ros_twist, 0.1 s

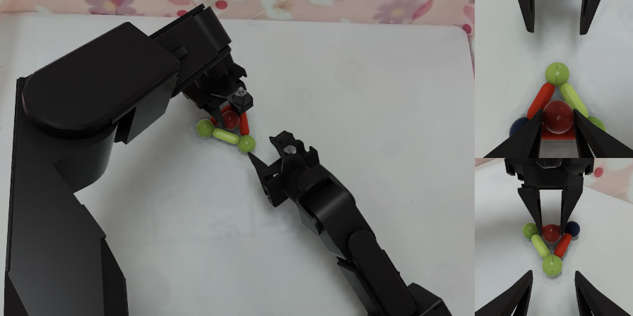R 382 -13 77, 72 44 -54, 53 -85 1, 45. L 457 40 46, -48 -32 -82, -56 83 0, 33. Camera 201 100 790, 23 -9 -97, -8 -99 7

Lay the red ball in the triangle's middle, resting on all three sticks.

right_twist: {linear: {x: 0.000, y: 0.000, z: 0.000}, angular: {x: 0.00, y: 0.00, z: 0.00}}
right_gripper: {position: 0.046}
left_twist: {linear: {x: -0.004, y: -0.006, z: 0.006}, angular: {x: 0.00, y: 0.00, z: 0.00}}
left_gripper: {position: 0.023}
